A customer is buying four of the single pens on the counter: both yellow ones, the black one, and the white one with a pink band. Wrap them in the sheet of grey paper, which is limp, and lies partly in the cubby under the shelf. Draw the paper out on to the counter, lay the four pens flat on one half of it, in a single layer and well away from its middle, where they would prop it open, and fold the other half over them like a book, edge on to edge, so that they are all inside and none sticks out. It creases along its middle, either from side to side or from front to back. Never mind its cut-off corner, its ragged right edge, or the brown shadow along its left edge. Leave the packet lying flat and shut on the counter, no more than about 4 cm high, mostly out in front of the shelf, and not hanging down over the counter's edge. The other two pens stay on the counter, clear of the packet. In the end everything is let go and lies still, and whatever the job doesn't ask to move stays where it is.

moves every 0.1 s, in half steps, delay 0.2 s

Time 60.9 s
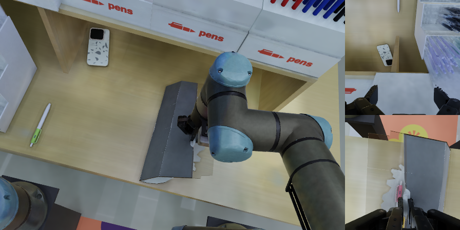C566 R543687311499600490401500512009 L431612361510588547402499521088

R518522495502498500492
R516526495
R518530495504496500492
R516530495
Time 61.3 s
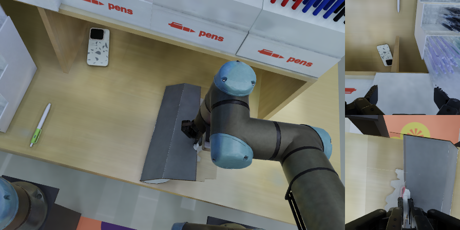C566 R547691310499600492401500511009 L431612361510588547402499521088

R516530495
R514526495502500498492
R514526495
R512528495504498498492
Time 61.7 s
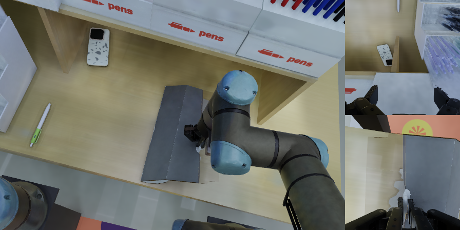C566 R549696310499600494400500510009 L431612361510588547402499521088

R510532496
R510534496
R510534496502500500492
R510528496
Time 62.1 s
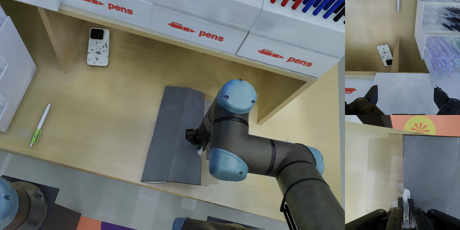C566 R552702309500600496400500509009 L431612361510588547402499521088

R506528496506498500492
R504526498506498500492
R504524496506498500492
R502514498
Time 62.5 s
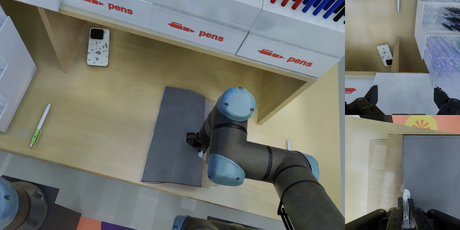C566 R553707309500600499400500508009 L431612361510588547402499521088

R500510498
R500506498500500500518
R500504498500500500518
R500502498500500500518
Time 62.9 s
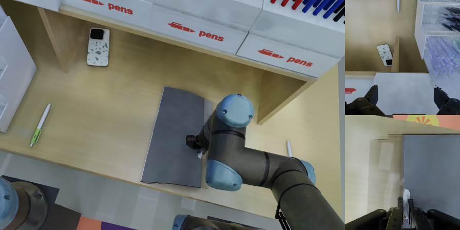C566 R553709309500600500400500508009 L431612361510588547402499521088

R500500500500500500506
R500460500500500500540
R500422498500500500540
R500428502500500500540
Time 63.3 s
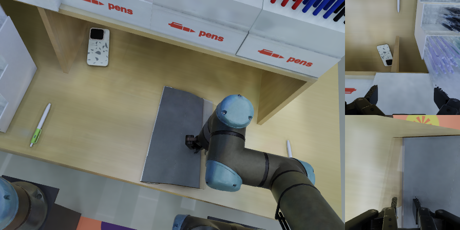C566 R553709309500600500400500508028 L431612361510588547402499521088

R500470500500500500540
R500500500500500500532
R500500500500500500519
R500500500500500500507
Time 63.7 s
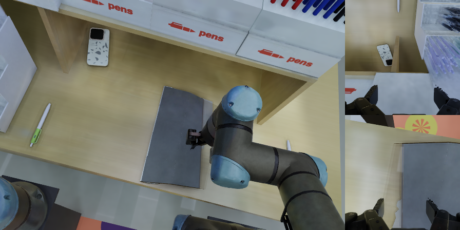C566 R553699309500600500400500508081 L431612361510588547402499521088

hold
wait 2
R514488503
R548460506
R592426502
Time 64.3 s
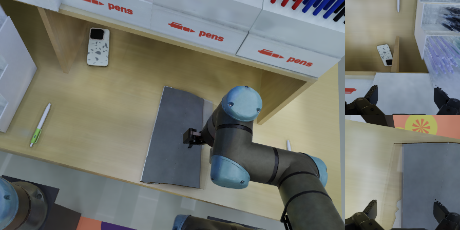C566 R553699309500600500400500508088 L431612361510588547402499521088

R620400487
R621392469
R596402458
R561434465
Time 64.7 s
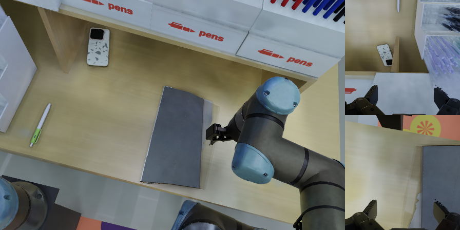C566 R572684307500600500400500508088 L431612361510588547402499521088

R525470481
R506492496
R500498500
hold
